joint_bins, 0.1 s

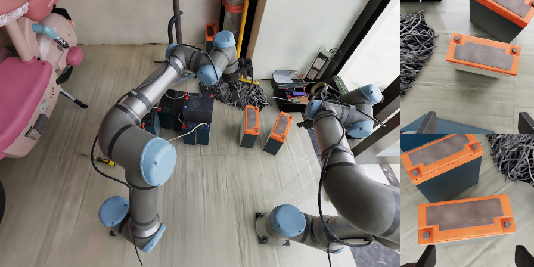R joints -105 -86 -112 -64 117 -70, 460 -472 251, 27 42 -86, 84 -55 0, 88. L joints -117 -110 -69 -80 78 54, 527 -141 334, 6 -29 -95, -99 -14 -2, 88. Camera -184 -2 1075, 55 2 -84, 5 -100 1

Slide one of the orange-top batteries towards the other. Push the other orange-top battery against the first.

127 124 130 127 129 121 255 126 121 129 132 127 135 255
